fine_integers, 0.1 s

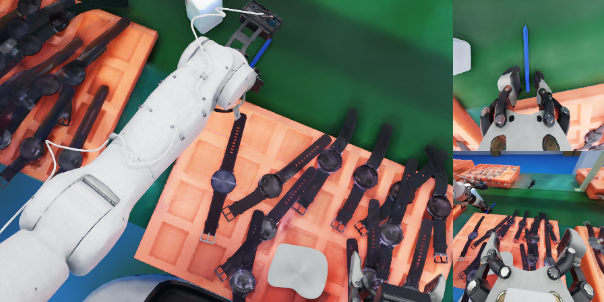R 356 -238 209, 96 16 -25, 16 -99 -1, 120. L 595 106 12, 37 -9 -92, -21 -98 1, 26. Camera 237 -11 1181, 17 8 -98, 40 -91 0
35638,-23777,20864,-23987,-1831,-18531,12020,59451,10582,1212,30192,-3144,5978,2573

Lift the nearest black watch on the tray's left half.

35638,-23777,20864,-23987,-1831,-18531,12020,59201,10635,2195,30200,-3145,5939,2590
